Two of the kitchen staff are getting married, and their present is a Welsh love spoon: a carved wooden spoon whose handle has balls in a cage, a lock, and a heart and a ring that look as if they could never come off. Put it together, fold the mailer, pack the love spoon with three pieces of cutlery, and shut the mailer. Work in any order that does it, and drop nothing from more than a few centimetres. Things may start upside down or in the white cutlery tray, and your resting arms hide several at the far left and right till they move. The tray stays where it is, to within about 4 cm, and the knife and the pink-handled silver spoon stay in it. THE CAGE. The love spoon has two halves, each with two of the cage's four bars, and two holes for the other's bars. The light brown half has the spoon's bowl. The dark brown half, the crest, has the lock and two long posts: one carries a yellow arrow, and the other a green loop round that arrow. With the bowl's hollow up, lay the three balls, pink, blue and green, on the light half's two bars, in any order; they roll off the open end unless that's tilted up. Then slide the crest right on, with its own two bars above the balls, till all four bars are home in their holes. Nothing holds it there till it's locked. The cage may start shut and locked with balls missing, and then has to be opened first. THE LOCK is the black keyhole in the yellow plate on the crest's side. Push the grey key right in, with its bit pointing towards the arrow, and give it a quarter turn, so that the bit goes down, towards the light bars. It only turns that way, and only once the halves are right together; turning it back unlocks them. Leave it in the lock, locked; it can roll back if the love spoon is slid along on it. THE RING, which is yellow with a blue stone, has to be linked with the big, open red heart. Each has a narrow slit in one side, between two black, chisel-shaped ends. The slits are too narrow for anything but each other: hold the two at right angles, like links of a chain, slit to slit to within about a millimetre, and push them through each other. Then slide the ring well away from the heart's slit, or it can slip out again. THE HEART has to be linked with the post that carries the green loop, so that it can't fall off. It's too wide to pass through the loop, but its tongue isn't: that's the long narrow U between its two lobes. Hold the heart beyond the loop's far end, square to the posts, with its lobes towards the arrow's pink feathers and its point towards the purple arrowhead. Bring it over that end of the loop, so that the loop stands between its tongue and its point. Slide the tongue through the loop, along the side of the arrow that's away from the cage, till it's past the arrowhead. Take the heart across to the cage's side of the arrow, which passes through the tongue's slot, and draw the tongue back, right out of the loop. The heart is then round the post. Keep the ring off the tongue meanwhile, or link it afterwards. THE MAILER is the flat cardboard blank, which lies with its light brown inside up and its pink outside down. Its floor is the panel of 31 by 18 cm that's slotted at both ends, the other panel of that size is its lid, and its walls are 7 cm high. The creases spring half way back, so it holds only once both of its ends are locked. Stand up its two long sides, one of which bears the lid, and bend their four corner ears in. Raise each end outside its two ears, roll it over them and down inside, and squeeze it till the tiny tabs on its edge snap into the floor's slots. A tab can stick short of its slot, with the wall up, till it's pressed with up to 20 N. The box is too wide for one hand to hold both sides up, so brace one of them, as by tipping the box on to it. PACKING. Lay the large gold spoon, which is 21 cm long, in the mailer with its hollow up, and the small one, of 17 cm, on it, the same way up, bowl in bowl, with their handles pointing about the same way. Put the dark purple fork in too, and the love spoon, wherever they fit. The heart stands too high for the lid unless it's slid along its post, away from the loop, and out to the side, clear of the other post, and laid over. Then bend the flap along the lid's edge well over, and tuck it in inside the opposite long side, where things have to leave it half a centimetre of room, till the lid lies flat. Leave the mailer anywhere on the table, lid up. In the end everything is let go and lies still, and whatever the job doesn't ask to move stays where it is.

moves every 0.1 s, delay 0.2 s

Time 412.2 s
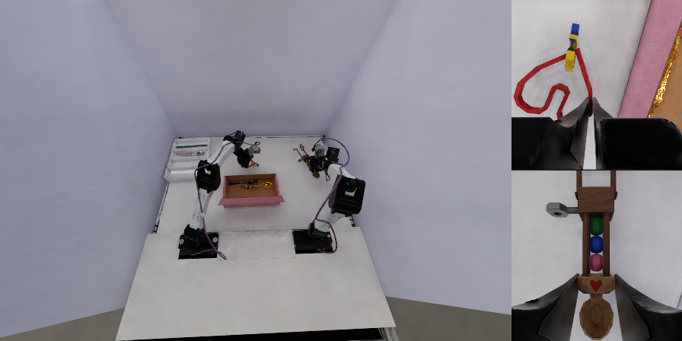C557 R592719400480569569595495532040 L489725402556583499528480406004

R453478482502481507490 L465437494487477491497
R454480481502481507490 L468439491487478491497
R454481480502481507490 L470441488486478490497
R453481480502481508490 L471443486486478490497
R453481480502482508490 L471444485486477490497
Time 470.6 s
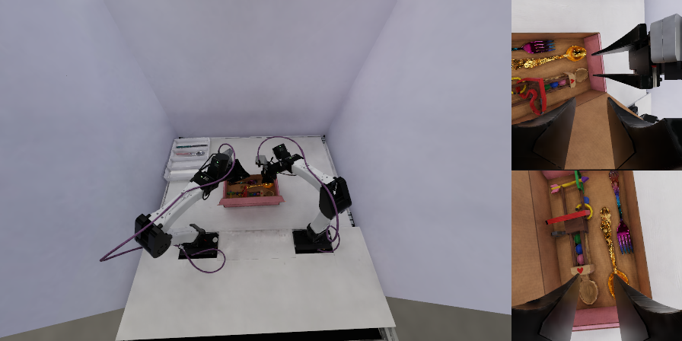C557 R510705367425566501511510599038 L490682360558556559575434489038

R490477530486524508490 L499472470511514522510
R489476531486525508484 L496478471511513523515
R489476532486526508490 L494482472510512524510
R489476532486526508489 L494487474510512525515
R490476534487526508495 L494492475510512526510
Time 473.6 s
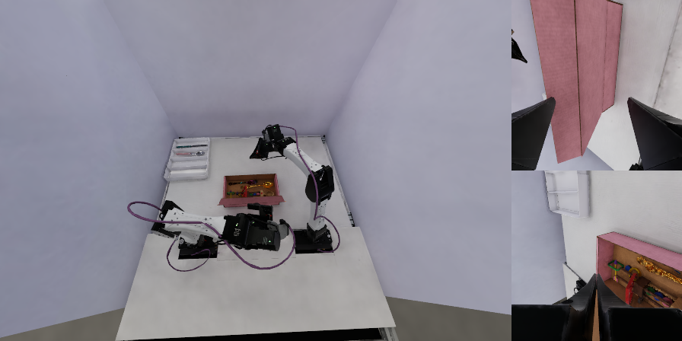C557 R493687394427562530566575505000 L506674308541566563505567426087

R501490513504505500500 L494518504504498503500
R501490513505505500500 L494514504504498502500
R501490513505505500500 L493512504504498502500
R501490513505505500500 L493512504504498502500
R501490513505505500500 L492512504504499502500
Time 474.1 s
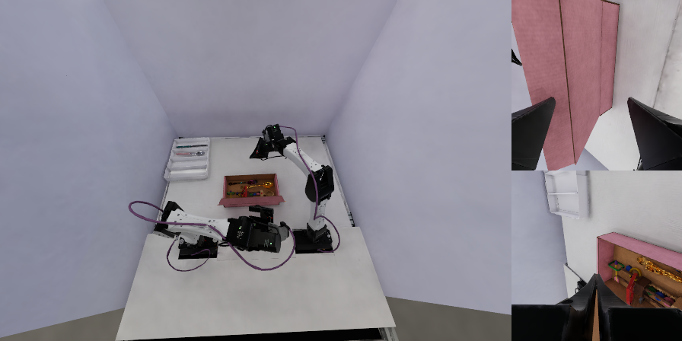C557 R493687395428562530566575504000 L507680308540566564505568427087

R501490513505505500500 L492510505504499502500
R501490513505505500500 L491507505504498502500
R501490512505504500500 L491502504503498501500
R500492510504503500500 L491500504503498501500
R500494507503502500500 L490500505503498502500
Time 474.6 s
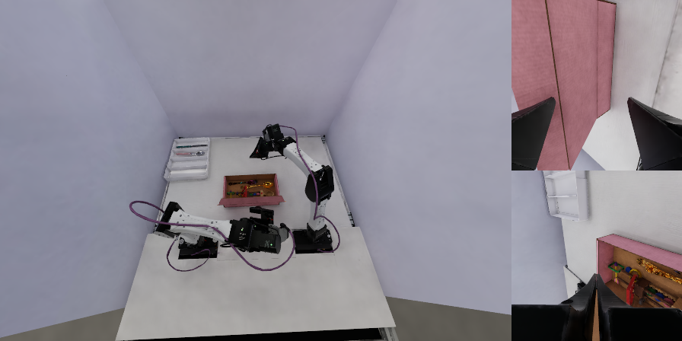C557 R494686396429562532566575503000 L507684308540566564504569427087

R500497505 L490501505504498502500
R500498504 L490501505504498502500
R500499503 L490501505503498502500
R499499503 L490501505503498502500
R499499503 L489501505503498502500
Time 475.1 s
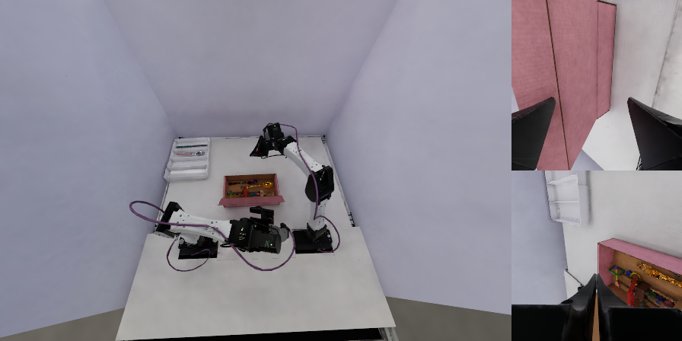C557 R494685397430562535567574503000 L507683308540565564504569427087

R499499503 L489501505503498502500
R499499503 L489501505503498502500
R499498503 L489501504503498502500
R499498503 L489501505503498502500
R499498502 L490500504503498502500
R500498501 L491500504503499502500
R500498501 L491500504503499502500
R500498501 L491500504503499502500
R500499501 L492500503503498502500
R500498501 L492500503503498502500
L492501503502499502500
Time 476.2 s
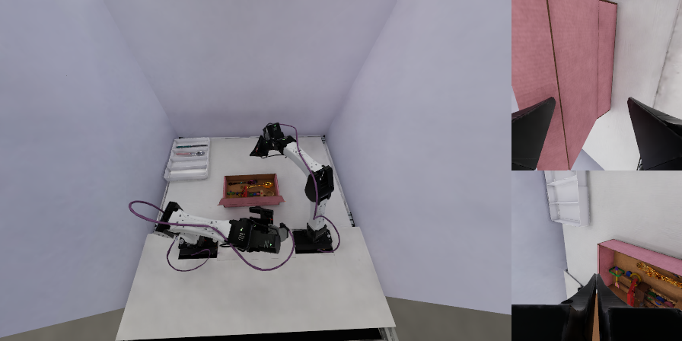C557 R494685398430562535567574503000 L507684308540565565504569428087

L493501502502499502500
L493501502502499502500
L493501502
L493501502
L493501502
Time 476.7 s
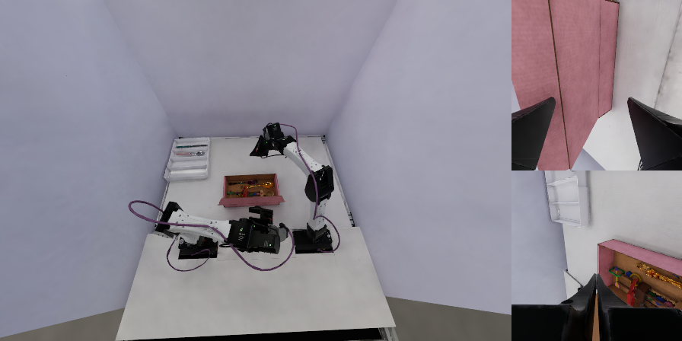C557 R494685398430562535567574503000 L506683308540564565505570429087

L494501502
L494500502
L494500502
L495500502
L495500501
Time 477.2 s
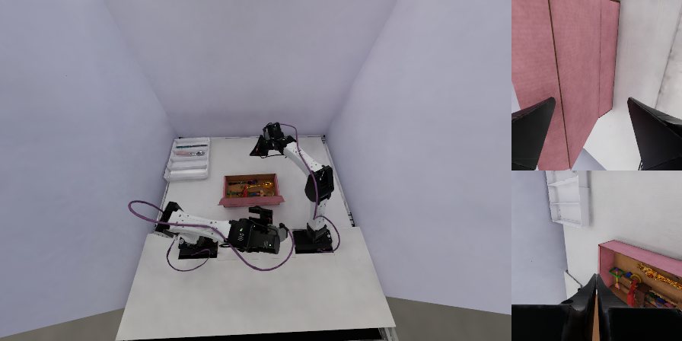C557 R494685398429561536566575504000 L506684308540564566504570429087

R499507487500499497514 L495501501
R498514473500499493513 L495501501
R498520462499498490512 L495501502
R497517453500497488513 L495501502
R499510454503497488512 L495501502
R502511456503498488509 L495501502
R504516456502498487508 L495501502
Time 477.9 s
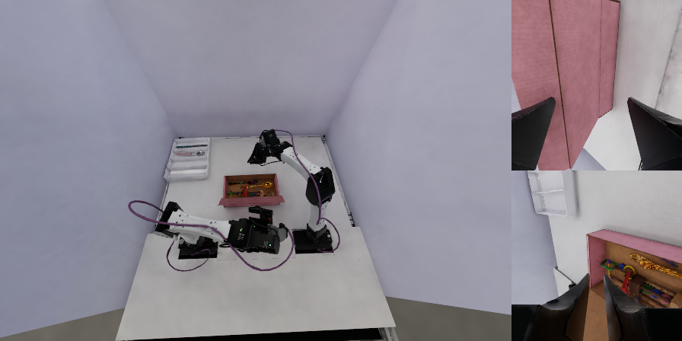C557 R492692388434568533573569503021 L506683308540564566504570429087

R505520456501498486508 L495501501
R505521457500499486506 L496500501
R506522456500499485500 L497500501
R507521455500499485500 L498500500
R508521456500500485500
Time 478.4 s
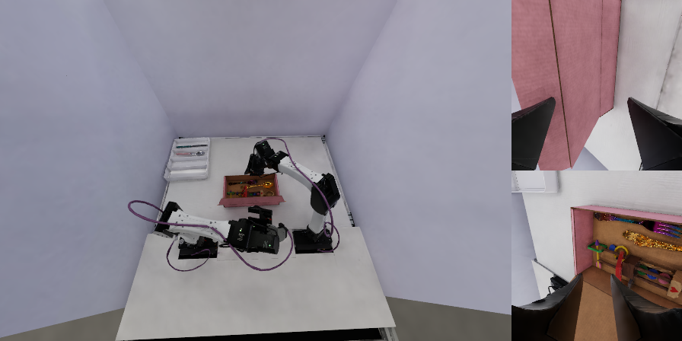C557 R490698372443576531581558508032 L505684309539564566504571430087

R509522458499501485500
R510521462499501486500
R511519467499502488500
R513517472499502489500
R513513477499502490500
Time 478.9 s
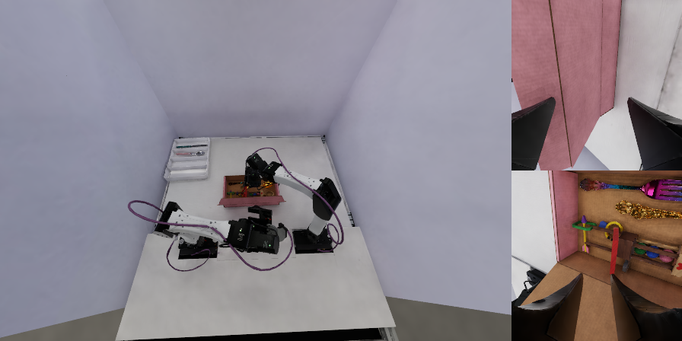C557 R488706357453583530588546513032 L505684309539564567504571430087

R511511485499502492500
R510512490499502494500
R510514493499502495500
R509516494498502495500
R506515496499502496500
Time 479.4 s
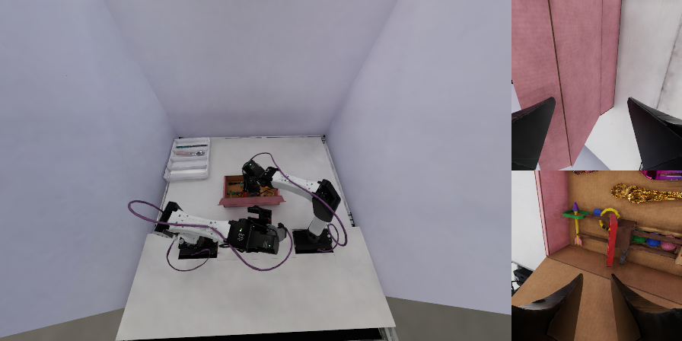C557 R488709351458585531591540513032 L505684309538564567504571430087

R503514497499501496500
R503516497499501496500
R504516496499501495500
R505516496498501495500
R507515496498501495500
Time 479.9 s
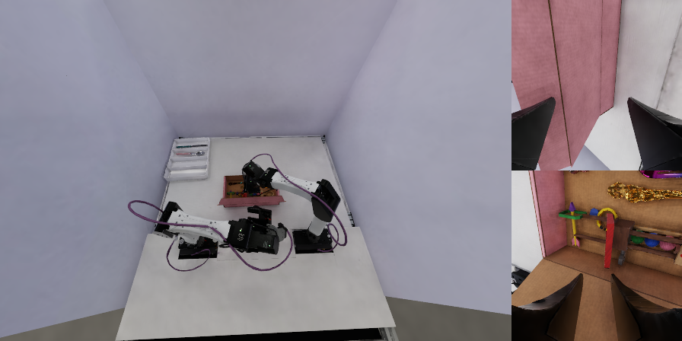C557 R488711351458585531591540512032 L505684309538564567504571430087

R507514496498501496500
R507513496498501496500
R507513496498501496500
R507513496498501496500
R507513496498501496500
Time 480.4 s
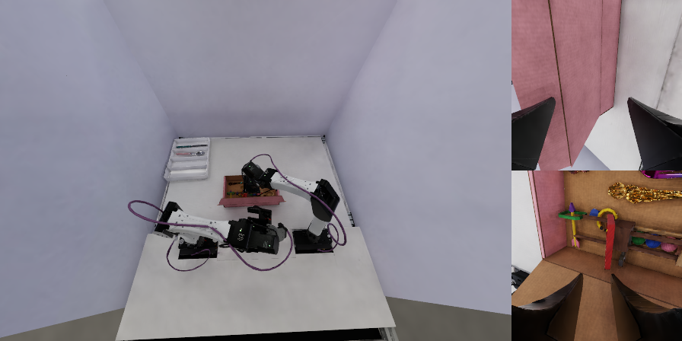C557 R487711351459585531591540512032 L505684309538564567504571430087

R508513496498501495500
R508513495498501495500
R508513495498501495500
R508513495498501495500
R508513495498501495500
R508513495498501495500
R507512495498501496500
R506510496498500496500
R504506498
R503503499
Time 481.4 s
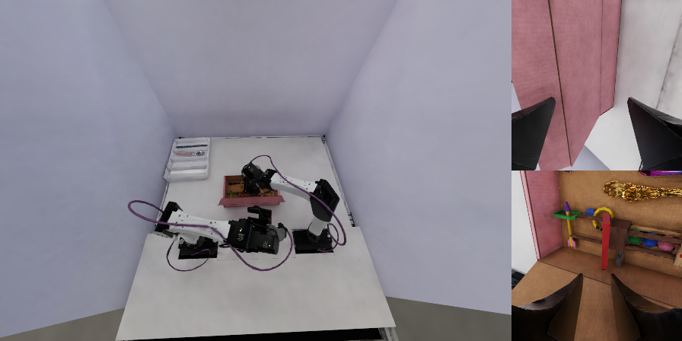C557 R488713351460586531592538511032 L505684309538564567504571430087

R503502499
R503501498
R503501498
R503501498
R503501498
R503501498
R502501499
R502501499
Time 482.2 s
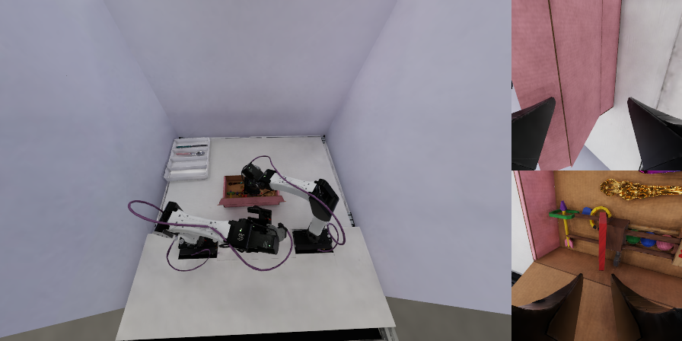C557 R489714351461587531592537511032 L505684309538564567504571430087

hold
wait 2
R498505503501501500500
R496509505
R496510506
R494511507
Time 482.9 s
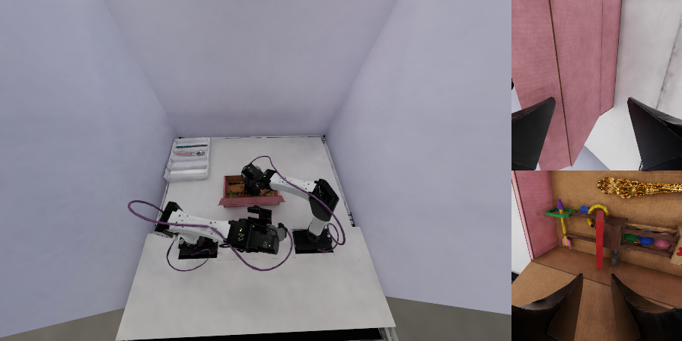C557 R489715350463588530593536511032 L505684309538564567504571430087

R493508507502501502500
R493507508503501502500
R494506507503501502500
R493506507502501502490
R493507506502501502490
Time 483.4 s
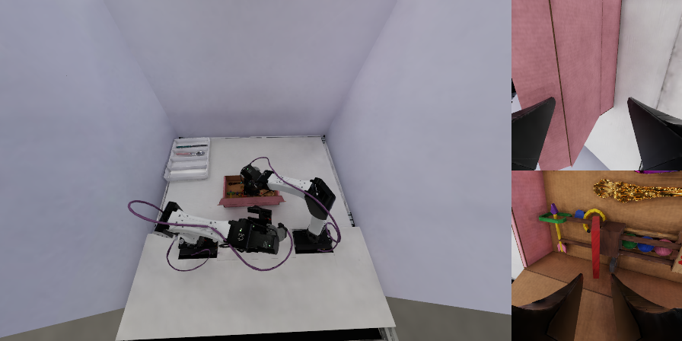C557 R489719351464588531593534510032 L505684309538564567504571430087

R492507506502501502492
R493504506502501502500
R494501504502501503500
R495500503501501503500
R496499503
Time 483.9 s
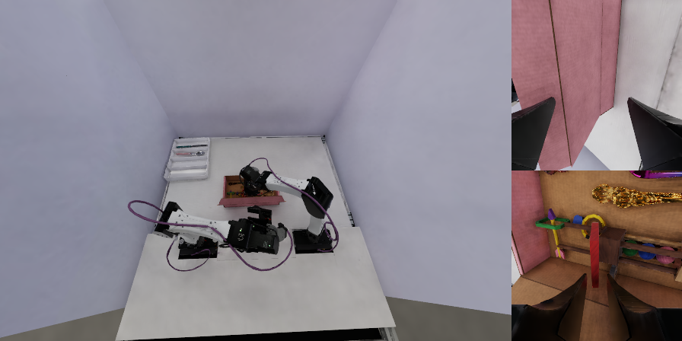C557 R488722353465588531594534510023 L505684309538564567504571430087

R496499503
R496499503
R496499503
R496499503
R496499503
R497499502
R498499501
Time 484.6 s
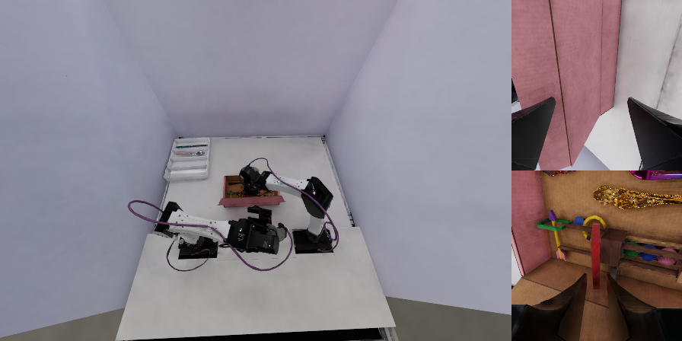C557 R487722353464588532593534510023 L505684309538564567504571430087

hold
hold
hold
R500500500500499500478
R500500500500499500478
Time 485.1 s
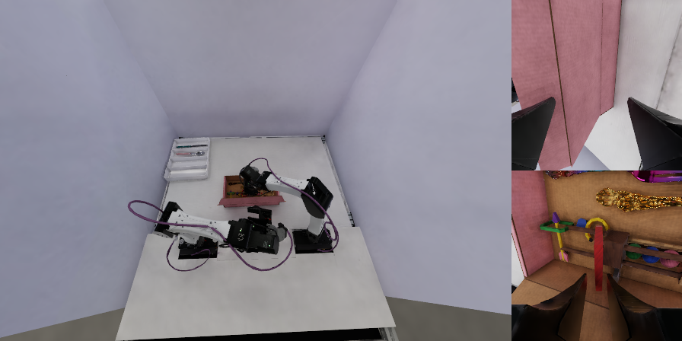C557 R487721353463587532593536510023 L505684309538564567504571430087

R500500500500499500487
R500500500500499500494
R500500500500500500494
R500500500500500500494
hold
